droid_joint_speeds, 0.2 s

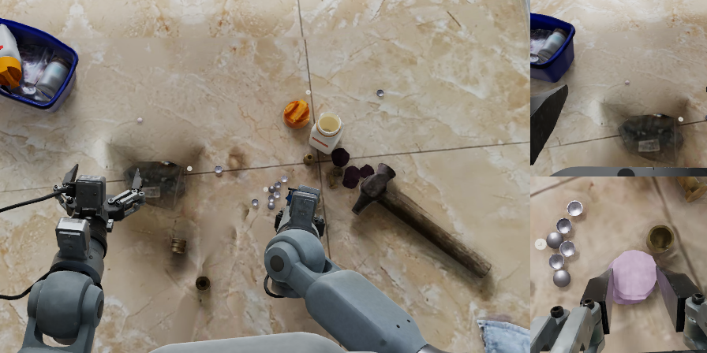R joints -65 75 -13 83 62 -18 57, 364 -119 15, 42 -13 -90, -30 -95 0, 35. L joints 92 -69 -27 -116 -16 28 -4, 431 216 246, 82 -12 -56, -16 -99 -3, 101. Camera 96 -18 1447, 24 -2 -97, -10 -99 0

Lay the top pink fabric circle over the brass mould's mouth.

[0.00, 0.00, 0.00, 0.01, 0.00, 0.00, 0.01, 0.67, 0.00, 0.00, 0.00, 0.00, 0.00, 0.00, 0.00, 0.00]
